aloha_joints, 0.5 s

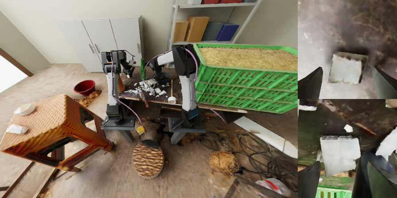R joints 29 118 87 -55 13 -96, 388 -97 38, 17 -17 -97, 82 57 4, 57. L joints 6 140 121 -50 13 39, 538 265 21, 38 -20 -90, -58 -81 -6, 60. Camera -248 -1 547, 65 5 -76, 4 -100 -3
[0.097, 2.451, 2.119, -0.864, 0.234, 0.684, 0.69, 0.512, 2.063, 1.512, -0.954, 0.235, -1.670, 0.65]

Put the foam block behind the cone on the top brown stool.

[0.096, 2.444, 2.120, -0.864, 0.236, 0.682, 0.64, 0.515, 2.103, 1.495, -0.934, 0.246, -1.666, 0.66]
